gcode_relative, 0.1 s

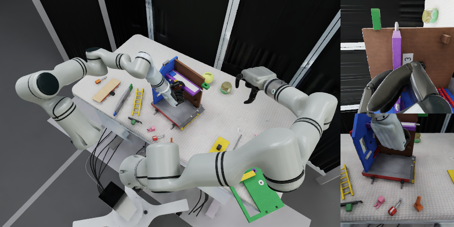R 426 -271 348, -30 30 -91, 64 77 4, 65, tips -20 85 123, -33 140 137, -29 87 77, -41 86 60, -60 81 54. L 455 -14 191, 100 -4 -9, -9 2 -100, 11, tips 14 97 106, 40 108 134, 36 84 80, 48 85 63, 64 81 53. Camera -136 -338 976, 46 31 -83, 57 -82 0

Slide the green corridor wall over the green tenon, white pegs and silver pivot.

T1 G91 G1 X1.0 Y-4.4 Z0.7 A-0.1 B0.0 C-1.8 S37.0
T1 M100 (thumb) 1.7 5.1 -5.5
T1 M100 (index) 0.1 -8.7 -1.1
T2 G91 G1 X0.0 Y0.0 Z0.0 A0.0 B0.0 C0.0 S0.0
